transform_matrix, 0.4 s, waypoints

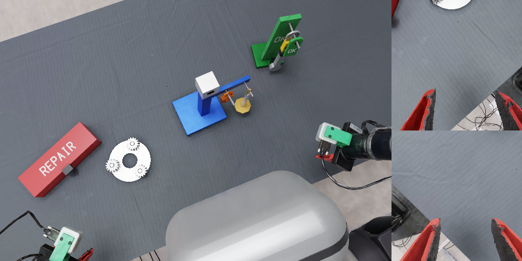R 181 -317 204, 27 26 -93, 69 -72 0, 42. L 195 344 204, 26 -27 -93, -72 -70 1, 53. Camera 204 34 919, 21 -9 -97, -39 -92 0
right matrix: 0.669 0.693 0.270 0.181 0.642 -0.721 0.260 -0.317 0.374 -0.001 -0.927 0.204; gripper: 0.042
left matrix: 0.650 -0.716 0.255 0.195 -0.662 -0.698 -0.271 0.344 0.372 0.007 -0.928 0.204; gripper: 0.053

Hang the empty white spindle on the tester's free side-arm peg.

done
